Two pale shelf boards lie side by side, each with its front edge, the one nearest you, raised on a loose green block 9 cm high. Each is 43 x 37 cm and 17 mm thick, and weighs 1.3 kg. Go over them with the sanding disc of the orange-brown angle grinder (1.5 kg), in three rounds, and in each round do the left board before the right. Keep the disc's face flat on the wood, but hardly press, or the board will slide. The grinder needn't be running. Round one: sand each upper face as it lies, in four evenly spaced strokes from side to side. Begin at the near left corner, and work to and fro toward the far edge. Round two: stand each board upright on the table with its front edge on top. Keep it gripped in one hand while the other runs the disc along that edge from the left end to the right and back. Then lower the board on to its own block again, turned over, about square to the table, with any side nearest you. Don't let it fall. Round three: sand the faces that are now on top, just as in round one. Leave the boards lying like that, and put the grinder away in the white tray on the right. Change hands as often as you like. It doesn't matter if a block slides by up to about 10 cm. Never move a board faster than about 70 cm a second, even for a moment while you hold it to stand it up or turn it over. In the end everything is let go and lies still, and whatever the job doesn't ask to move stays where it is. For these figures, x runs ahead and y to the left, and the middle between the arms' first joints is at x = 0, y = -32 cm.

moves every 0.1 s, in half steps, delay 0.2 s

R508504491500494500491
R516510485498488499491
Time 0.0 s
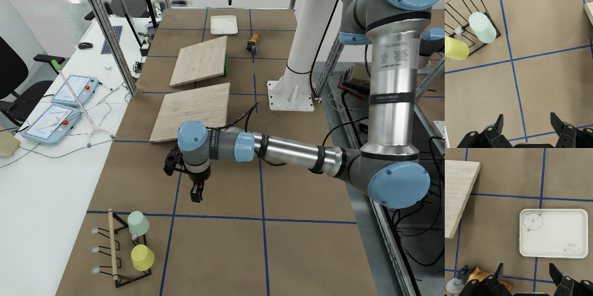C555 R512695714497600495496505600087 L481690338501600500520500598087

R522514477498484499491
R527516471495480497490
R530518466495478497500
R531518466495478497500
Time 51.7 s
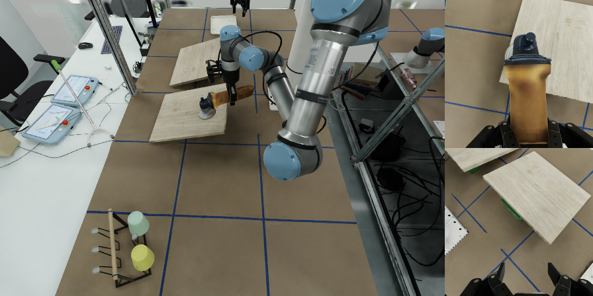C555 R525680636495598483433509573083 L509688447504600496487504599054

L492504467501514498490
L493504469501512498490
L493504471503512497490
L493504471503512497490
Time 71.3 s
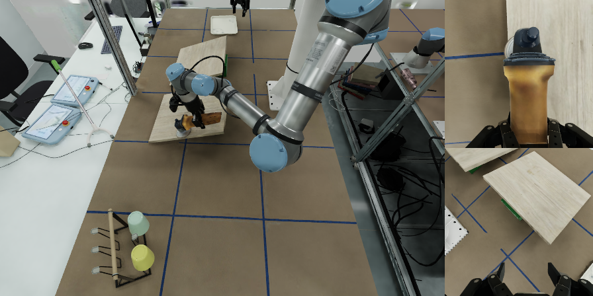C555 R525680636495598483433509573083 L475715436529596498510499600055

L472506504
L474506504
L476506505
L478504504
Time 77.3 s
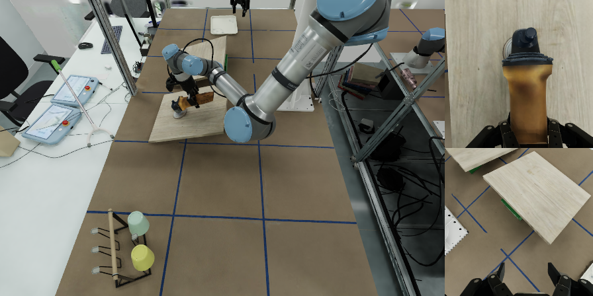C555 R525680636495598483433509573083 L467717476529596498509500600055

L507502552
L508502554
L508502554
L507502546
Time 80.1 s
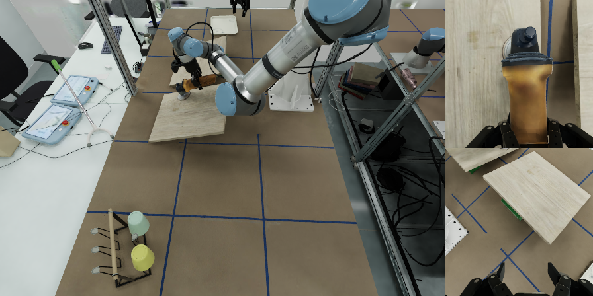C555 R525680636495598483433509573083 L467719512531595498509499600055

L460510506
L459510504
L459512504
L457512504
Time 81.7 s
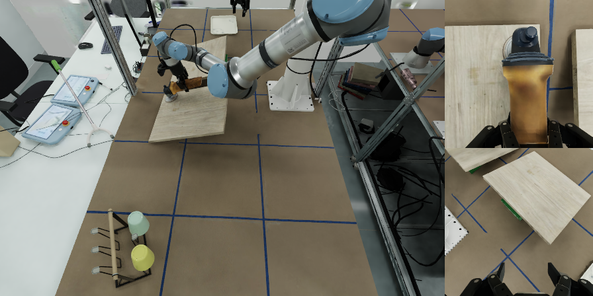C555 R525680636495598483433509573083 L447725514531595498508499600055

L479504479
L488502466
L491500457
L493502450
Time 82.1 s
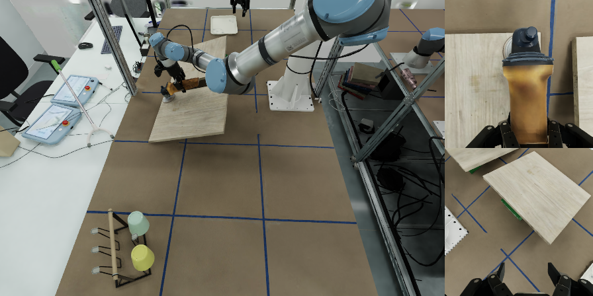C555 R525680636495598483433509573083 L444725513531595498509499600055

L495504447
L495504447
L497504447
L496502453
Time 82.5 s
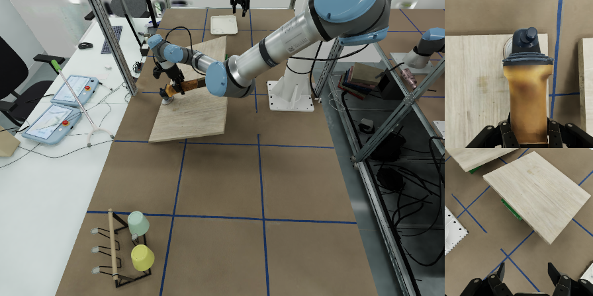C555 R525680636495598483433509573083 L443725508530595498509499600055

L496502453
L496502453
L496502451
L497502449
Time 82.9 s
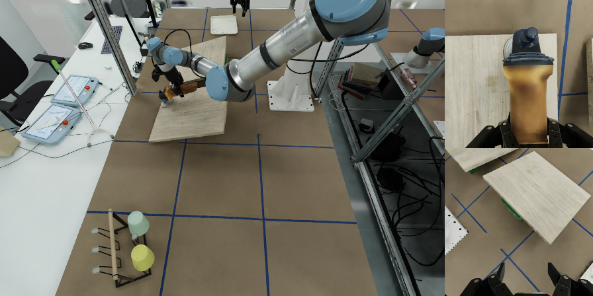C555 R525680636495598483433509573083 L442725502530595498509499600055

L497502447
L497502447
L496502445
L496504445
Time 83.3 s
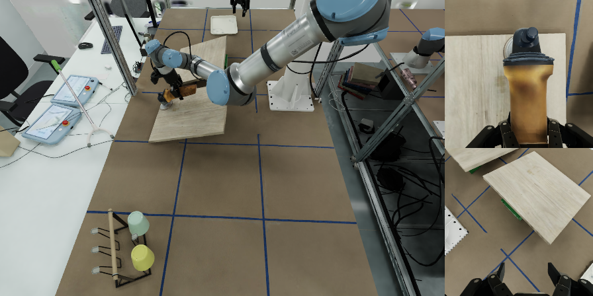C555 R525680636495598483433509573083 L442725497530595498509499600055

L496504453
L496504453
L496502453
L496502451
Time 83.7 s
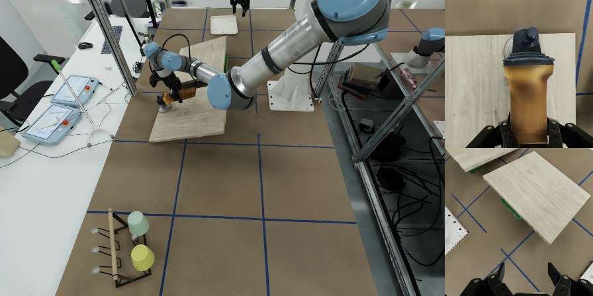C555 R525680636495598483433509573083 L441725491530595498509499600055

L497502449
L497502447
L496502445
L496502445
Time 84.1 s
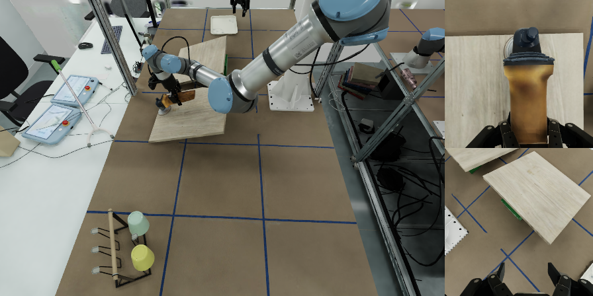C555 R525680636495598483433509573083 L441725486530595498509499600055

L496502445
L496504453
L498504452
L498504452
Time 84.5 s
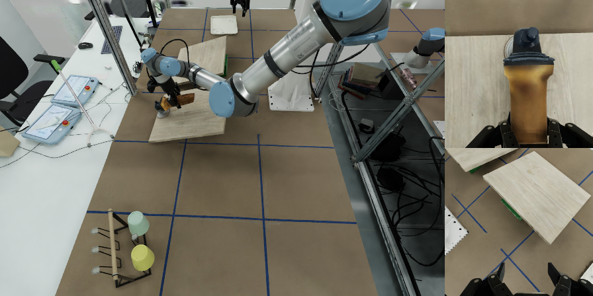C555 R525680636495598483433509573083 L440725480530595498509499600055

L498502451
L497502449
L497502447
L496502445
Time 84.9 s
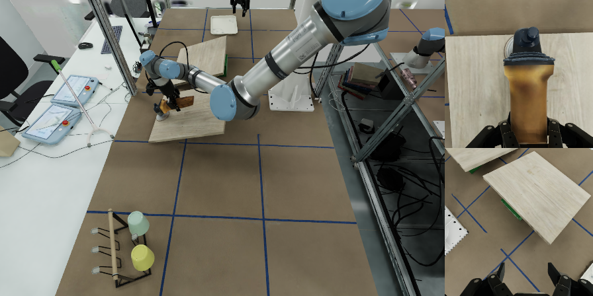C555 R525680636495598483433509573083 L440725475530595498509499600055

L496502445
L496502445
L498502452
L498504452
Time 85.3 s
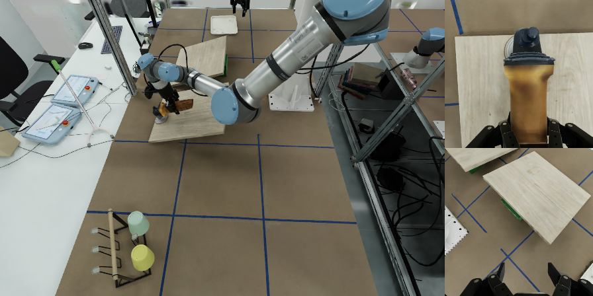C555 R525680636495598483433509573083 L439725469530595498509499600055

L498504452
L498504451
L497502449
L497502447499500498490
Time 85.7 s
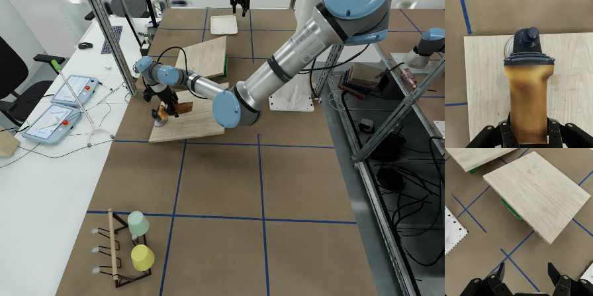C555 R525680636495598483433509573083 L439725464530595498509499600055

L496502445
L496502445
L498502444
L498502452
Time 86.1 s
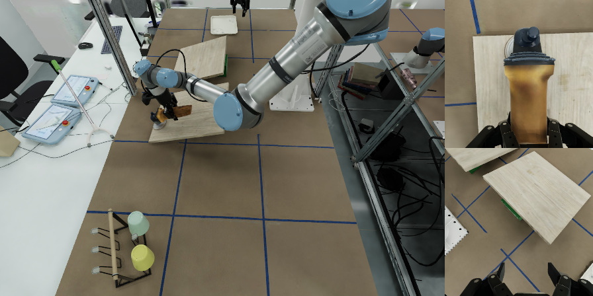C555 R525680636495598483433509573083 L438725458531595498509499600055

L498502452
L498502452
L498502451
L497502449
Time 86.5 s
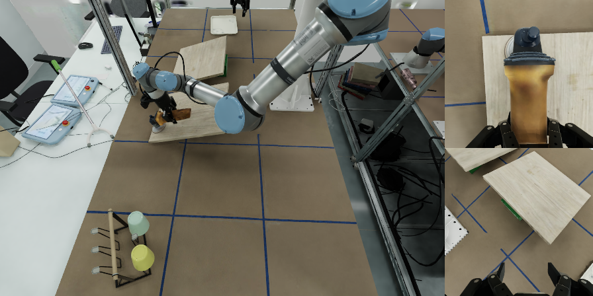C555 R525680636495598483433509573083 L438725453531595498509499600055

L497504447
L497504447
L498504444
L498502444
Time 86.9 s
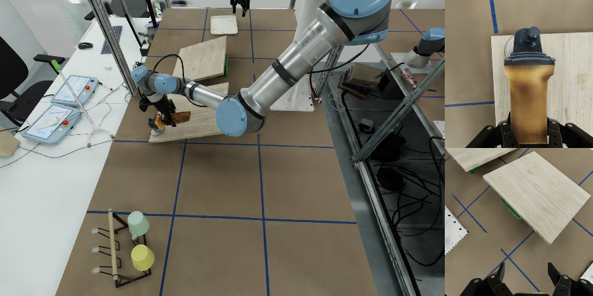C555 R525680636495598483433509573083 L437725447531595498509499600055

L498502452
L496500466500498506490
L496500478500498513490
L492498488501500523490
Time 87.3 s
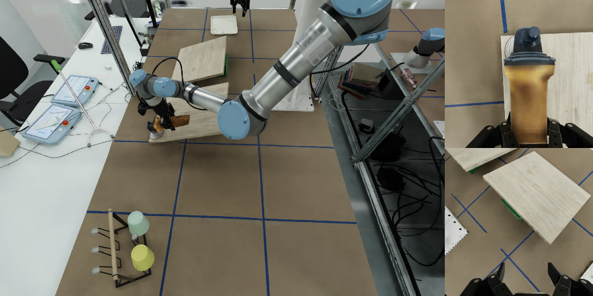C555 R525680636495598483433509573083 L437725442531595498509499600055

L489496493501500531490
L486494496503500539490
L485494500504500547490
L486494502505500551490
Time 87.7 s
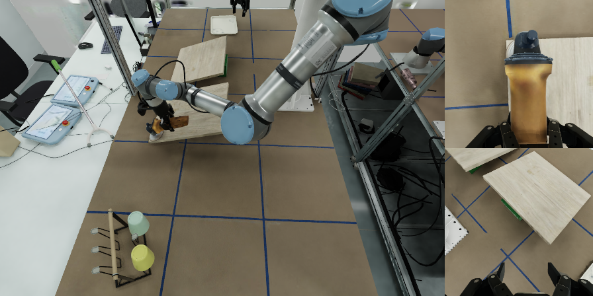C555 R525680636495598483433509573083 L435725440521598499509499600055

L484492503504500555490
L485492505505500551490
L487490504504500549490
L489492503504500541490
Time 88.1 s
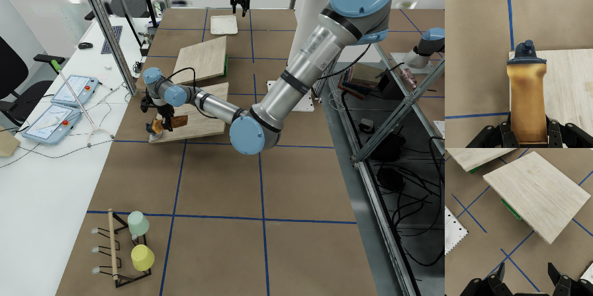C555 R525680636495598483433509573083 L433724440500600500509500600055

L490494503504500534490
L492490502502500527490
L492488502502500520490
L492484502502500512490
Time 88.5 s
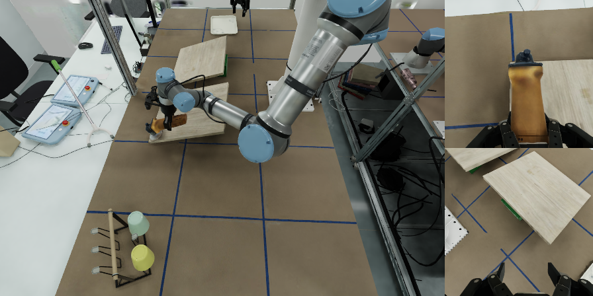C555 R525680636495598483433509573083 L431723440484599502509500600055

L492480502500500508490
L492478502
L492476500
L491474498
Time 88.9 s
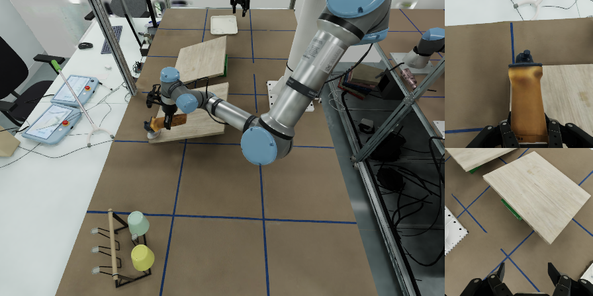C555 R525680636495598483433509573083 L430721441479598502509500600055

L489472499
L490470501
L490470503
L494470502501502504490
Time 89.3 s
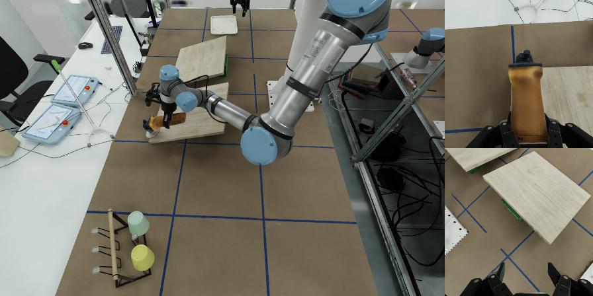C555 R525680636495598483433509573083 L429718441479598502509500600055

L499470502502502508490
L509466502502502514490
L516462497502500520490
L522460496502500522490
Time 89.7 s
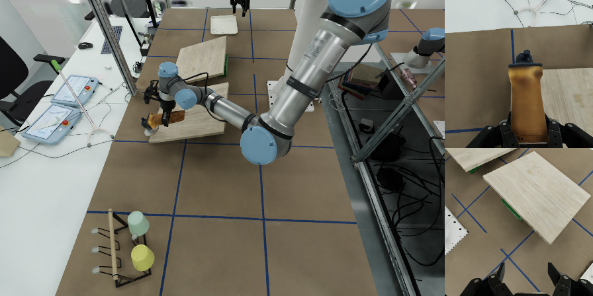C555 R525680636495598483433509573083 L429714441477597502509500600055

L525460499501500525490
L521470500501500518490
L515480500502500514490
L508490500500500508490
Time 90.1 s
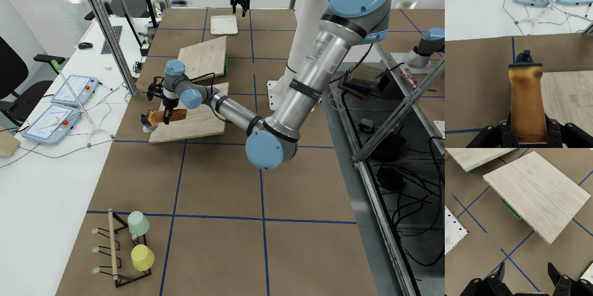C555 R525680636495598483433509573083 L431709440468595503509500600055

L506496500
L504498501
hold
hold
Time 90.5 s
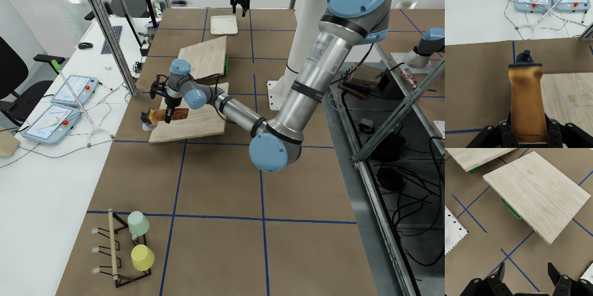C555 R525680636495598483433509573083 L432708440465594503509500600055

hold
hold
hold
hold
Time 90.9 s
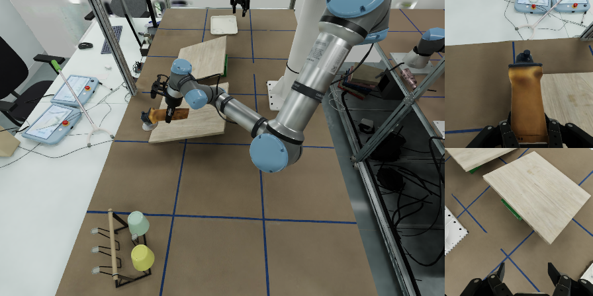C555 R525680636495598483433509573083 L432708441465594503509500600055

hold
R499500498500504500500 L506494507502504499490
R501500498500508500500 L513488515502506499490
R501500496500512500500 L521482521502510499490
R501500496500516500500 L525478526502512501490
R501500496502516501500 L529478529502512501490
R501500496502518501500 L532476530502514501490
R503500495502516501500 L532476530502514501490
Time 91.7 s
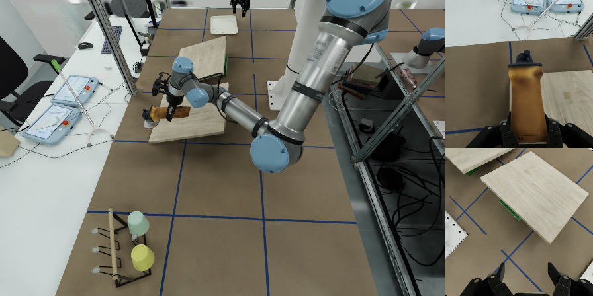C555 R525680635494598484437509577083 L434706443465593506513499599055

R503500495502518501500 L532476530502514499490
R503500495502516501500 L532476530502514499490
R503500495502518499500 L532476530502514499490
R501500496502516499500 L532476530502514501490
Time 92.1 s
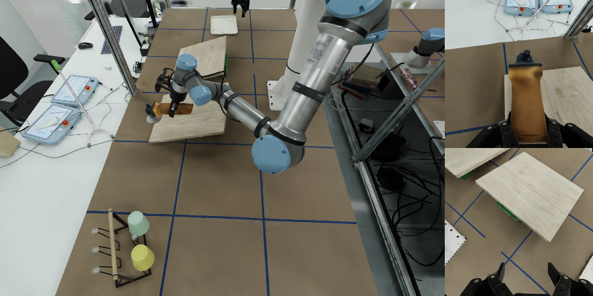C555 R525680635492599485443507582083 L438703447465593508519498598055

R501500498500514500500 L526482524502510501490
R501500496501512502500 L526482525502510501490
R501500496501514502500 L526484525502512499490
R501500496501514502500 L529482529502512499490
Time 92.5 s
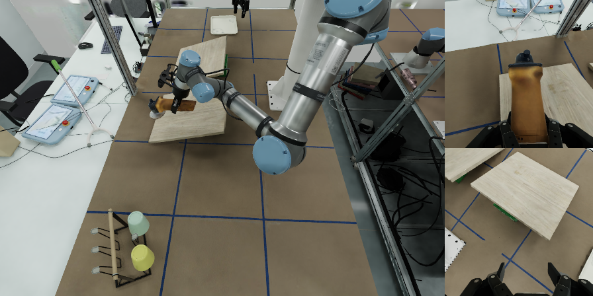C555 R525681634491599487449507586083 L442700450465593511524497597055

R503500495502516501500 L532482530502514499490
R503500495502516501500 L533482532502514501490
R503500495502516499500 L533482532502514501490
R501500496502516499500 L535480533502516501490
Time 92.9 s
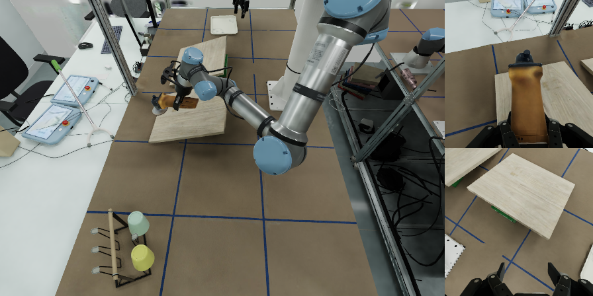C555 R525681634490599488453506588083 L445698454465593514529497596055

R501498496502516499500 L532482530502514501490
R501498496501516502500 L533484532502514501490
R501498496501516502500 L533486532502514501490
R501500496501516502500 L533486534502516501490
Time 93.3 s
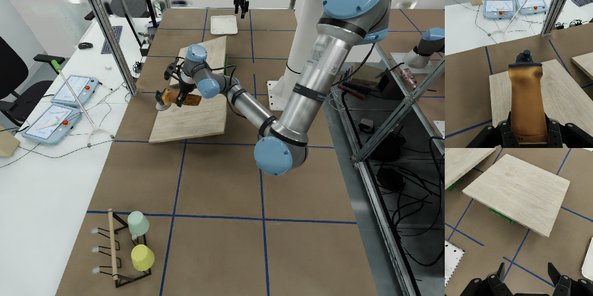C555 R525681633489599489460506591083 L449696457465592517534496594055

R503500495502516501500 L536488535502516501490
R503500495502516501500 L536488535502518501490
R503500495502516501500 L536488535502518501490
R500500494502518501500 L536488535502518501490
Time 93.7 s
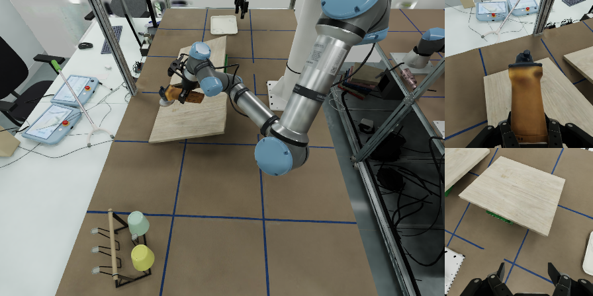C555 R526681633488599491466505594083 L452694461466592520540495591055

R500500494502516499500 L533488534502516501490
R501500496500516500500 L533490534502516501490
R501500496500516500500 L535492533502516501490
R503500495501516502500 L536494535502516499490
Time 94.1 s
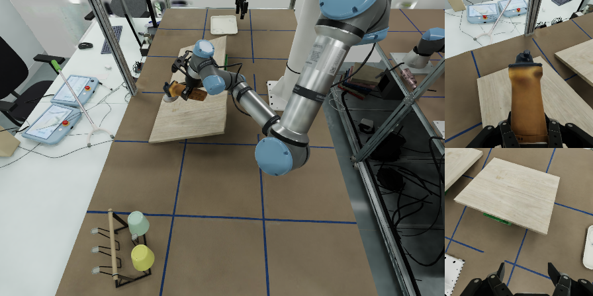C555 R526681632487599492473504596083 L456693465467591523547495588055

R503500495502516501500 L536496537502516499490
R502498493502516501500 L536496537502516501490
R502498493502516501500 L538496537502518501490
R500498494502518501500 L538496537504518501490
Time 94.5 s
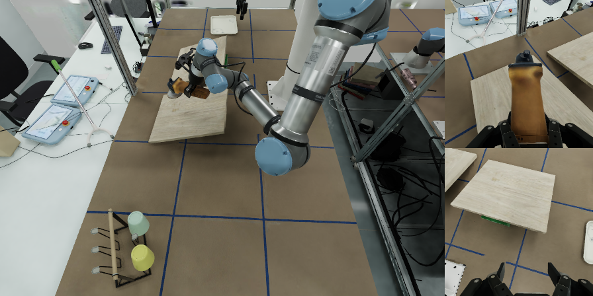C555 R526681632486599494479503598083 L461692469468591526552494585055

R501500496502516499500 L533496534502516501490
R501500496500516500500 L533498534502516501490
R501500496500516500500 L533498534502516501490
R501500496501516502500 L536498535502518501490
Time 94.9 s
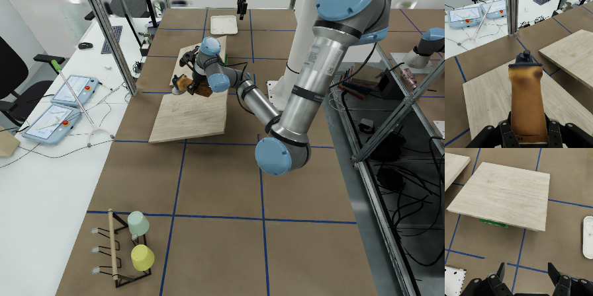C555 R526681631485599496486502599083 L465692473470591529558494581055

R503500495502516501500 L536498535504518501490
R502500493502516501500 L538500537504518501490
R502500493502518501500 L538500537504518501490
R502498493502518501500 L538500537502518501490
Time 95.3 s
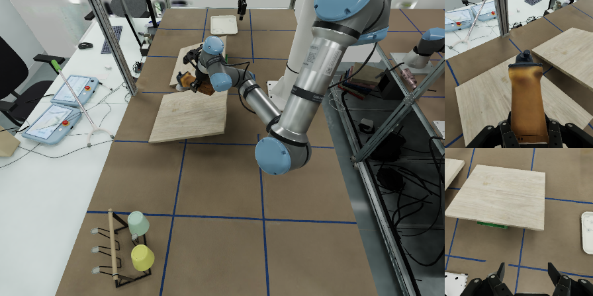C555 R526681631485599497493502600083 L469692477471590532564493577055

R501498496501516502500 L533500534502516501490
R501498496500516500500 L533500534502516501490
R501500496500514500500 L533500534502516501490
R501500496502516499500 L536498535502516501490
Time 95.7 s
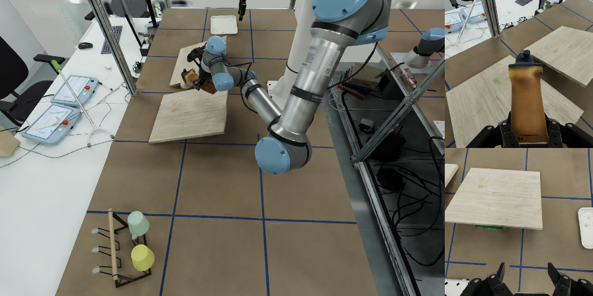C555 R526681630484599499501501600083 L473692481473590535569493572055

R501500496502516501500 L536498537502518501490
R503500495502516501500 L537498539504518501490
R503500495502516501500 L537498539504518501490
R502500493502518501500 L537498541504518501490
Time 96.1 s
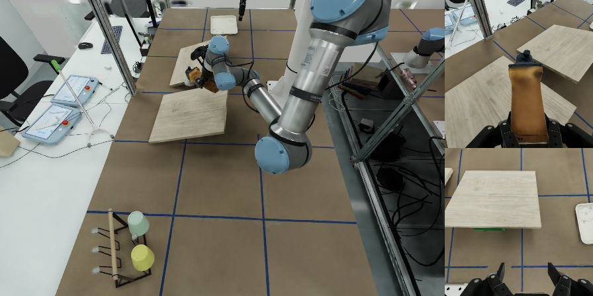C555 R526681630484599501507500600083 L477692485475589537573492568055

R501500496501516502500 L534496536504516501490
R500498494500516500500 L534496536502516501490
R501498496500516500500 L536496535502516501490
R503498495502516499500 L536498537502518501490
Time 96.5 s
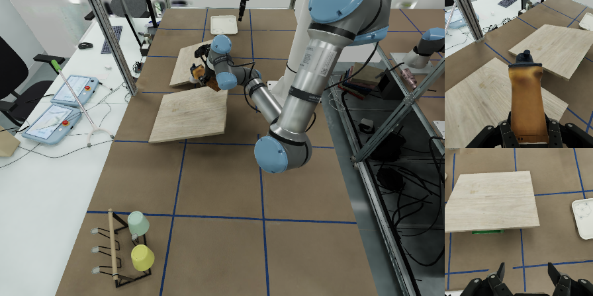C555 R526681629484599503515500599083 L481692490477589541578492562055

R503500495502516501500 L537498539502518501490
R503500495502516501500 L537498539504518501490
R502500493502516501500 L539498540504518501490
R500500494502516501500 L539496540504518501490
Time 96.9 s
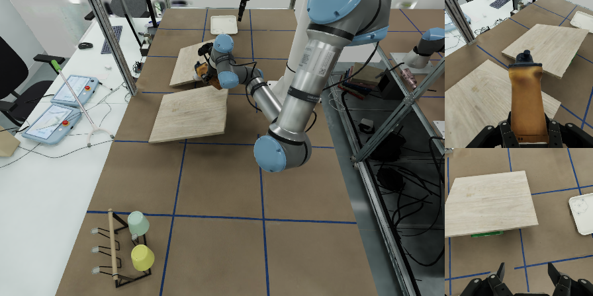C555 R527681629484599504521499598083 L485692493479588542582492557055

R501500496501516502500 L534496536504516501490
R501500496501516502500 L534496536502516501490
R501500496500516500500 L534496536502516501490
R503498495502516499500 L536498537502518501490
